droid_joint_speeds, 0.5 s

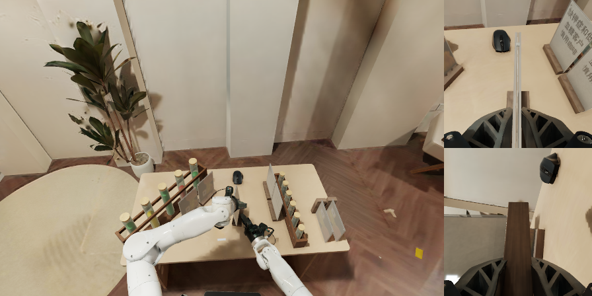R joints -72 -63 46 -75 116 -3 13, 572 -57 96, 87 48 -5, 2 -15 -99, 23. L joints 12 -63 -13 -95 -127 26 67, 555 -13 258, 63 -23 -74, -19 -97 13, 6. Camera -59 8 1243, 71 3 -71, 3 -100 -2

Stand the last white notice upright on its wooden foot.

[-0.10, -0.05, 0.11, -0.02, 0.10, 0.12, 0.06, 0.39, -0.12, -0.24, 0.06, 0.22, -0.13, 0.11, 0.22, 1.00]
